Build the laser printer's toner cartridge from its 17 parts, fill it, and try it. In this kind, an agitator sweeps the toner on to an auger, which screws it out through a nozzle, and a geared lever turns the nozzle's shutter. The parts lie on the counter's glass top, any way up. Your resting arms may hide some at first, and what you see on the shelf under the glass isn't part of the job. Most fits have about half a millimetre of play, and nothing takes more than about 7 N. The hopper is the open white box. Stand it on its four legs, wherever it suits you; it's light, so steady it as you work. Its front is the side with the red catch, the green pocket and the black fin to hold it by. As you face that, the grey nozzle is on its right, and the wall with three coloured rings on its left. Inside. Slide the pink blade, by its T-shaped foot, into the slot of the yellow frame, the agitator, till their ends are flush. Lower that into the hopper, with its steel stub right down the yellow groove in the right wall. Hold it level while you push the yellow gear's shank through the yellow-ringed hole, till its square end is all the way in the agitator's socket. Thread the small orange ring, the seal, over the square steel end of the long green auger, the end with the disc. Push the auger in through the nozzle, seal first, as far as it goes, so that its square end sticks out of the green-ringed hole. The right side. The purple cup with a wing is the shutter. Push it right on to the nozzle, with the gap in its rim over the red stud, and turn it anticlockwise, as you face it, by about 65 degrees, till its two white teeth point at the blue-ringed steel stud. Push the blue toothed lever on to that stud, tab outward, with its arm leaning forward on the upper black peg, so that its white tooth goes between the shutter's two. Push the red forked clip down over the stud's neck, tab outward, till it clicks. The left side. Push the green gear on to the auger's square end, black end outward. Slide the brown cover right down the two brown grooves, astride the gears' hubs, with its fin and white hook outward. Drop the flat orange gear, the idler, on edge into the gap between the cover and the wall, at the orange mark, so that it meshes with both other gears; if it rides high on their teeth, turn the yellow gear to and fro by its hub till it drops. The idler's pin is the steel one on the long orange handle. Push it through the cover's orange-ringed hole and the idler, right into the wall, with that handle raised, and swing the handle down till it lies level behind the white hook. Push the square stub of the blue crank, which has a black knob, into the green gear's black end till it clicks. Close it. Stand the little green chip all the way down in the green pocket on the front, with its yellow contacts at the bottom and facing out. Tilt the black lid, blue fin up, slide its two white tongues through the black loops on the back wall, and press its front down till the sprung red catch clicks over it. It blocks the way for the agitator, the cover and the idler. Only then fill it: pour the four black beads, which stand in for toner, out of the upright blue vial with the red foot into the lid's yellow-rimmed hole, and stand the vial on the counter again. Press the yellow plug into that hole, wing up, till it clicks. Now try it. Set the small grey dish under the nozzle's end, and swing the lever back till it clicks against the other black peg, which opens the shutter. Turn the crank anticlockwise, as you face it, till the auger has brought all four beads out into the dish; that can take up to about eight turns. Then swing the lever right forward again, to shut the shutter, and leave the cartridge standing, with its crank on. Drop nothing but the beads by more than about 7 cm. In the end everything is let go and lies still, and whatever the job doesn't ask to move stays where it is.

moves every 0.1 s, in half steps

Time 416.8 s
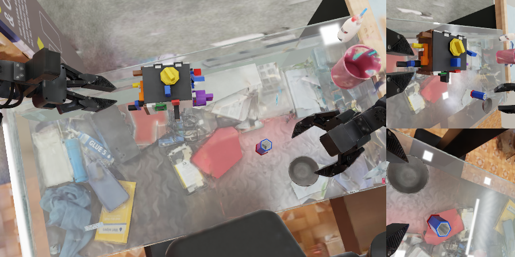C578 R565727284458587476449499586091e645635242 L454706314573567507510500400025e391653225

R536514480496502499500
R527512485
R523510488
R518508491
R516506493500502502500
